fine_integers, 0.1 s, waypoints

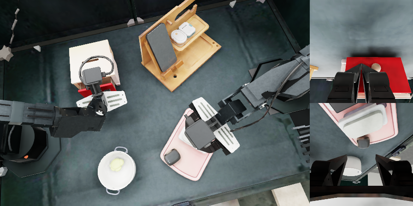R -128 -78 121, -19 52 -83, -94 -35 -1, 54. L 106 165 40, 68 0 -74, 0 100 0, 0. Camera -181 22 665, 32 -3 -95, -22 -97 -5
-12761,-7826,12115,-22363,15473,6745,5438,10566,16503,3990,-54,23991,-22,0

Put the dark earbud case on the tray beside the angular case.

-12772,-7845,12213,-22194,15626,6727,5518,12215,16543,4190,65,24035,-98,0
